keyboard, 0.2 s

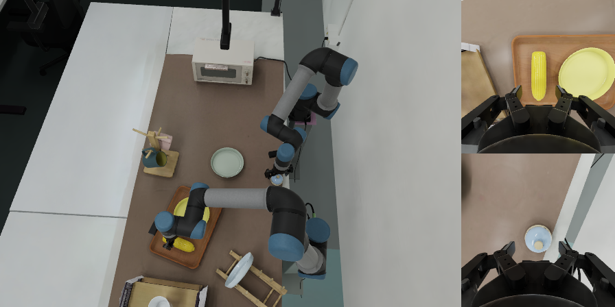R 259 1606 674, 0 100 0, 98 0 21, 85. L -247 1520 329, 0 100 -1, 37 1 93, 66. Camera 1663, 0 89 45, 100 -1 0

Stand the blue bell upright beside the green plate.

R> f8 x1 L> d1 f1
